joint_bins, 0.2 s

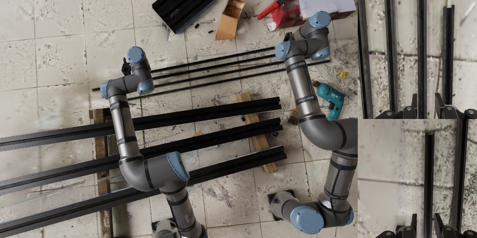R joints -96 -152 -39 -80 90 85, 839 -554 45, -1 0 -100, -100 2 1, 27. L joints -87 -152 -38 -80 90 -85, 864 245 49, 0 0 -100, 100 -3 0, 27. Camera 487 147 1198, 9 -2 -100, -23 -97 0

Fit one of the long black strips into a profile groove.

127 128 128 128 128 127 76 128 129 127 128 128 128 77
